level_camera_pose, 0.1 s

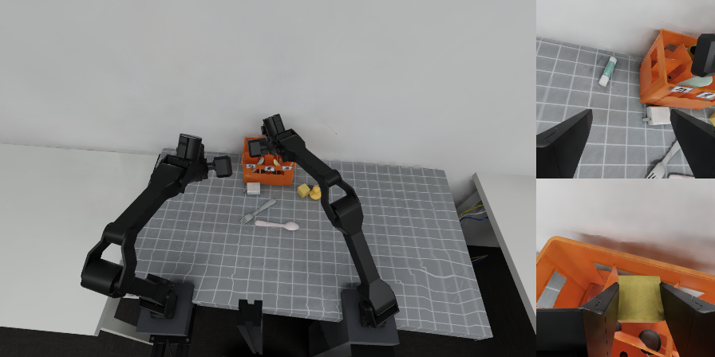R 20 831 727, -20 71 67, 97 5 24, 29. L -175 749 558, 20 71 67, 97 -25 -3, 66. Camera 959, 1 82 57, 100 -2 0
R505708432480571567597505524029 L456687389520571567597475497066

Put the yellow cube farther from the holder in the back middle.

R505708432480572567597505524042
